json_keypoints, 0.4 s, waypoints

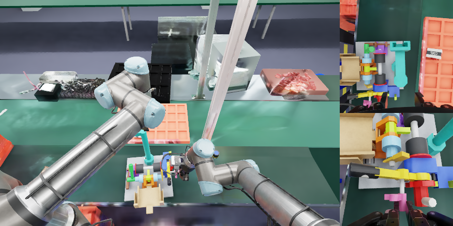R 352 -17 99, 14 26 -95, 98 10 17, 14. L 450 143 341, 1 -1 -100, 99 13 1, 48. Camera -59 10 974, 68 4 -73, 5 -100 0
{"right": {"points": [335.1, -48.6, 213.8, 335.2, -18.6, 96.3, 368.9, -15.2, 102.2]}, "left": {"points": [448.3, 144.4, 461.0, 483.1, 147.4, 341.3, 416.1, 138.8, 340.7]}}

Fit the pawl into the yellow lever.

{"right": {"points": [334.7, -43.6, 213.7, 341.7, -12.8, 97.5, 361.3, -10.8, 101.0]}, "left": {"points": [448.3, 144.4, 461.1, 483.0, 147.3, 341.5, 416.4, 138.9, 340.8]}}
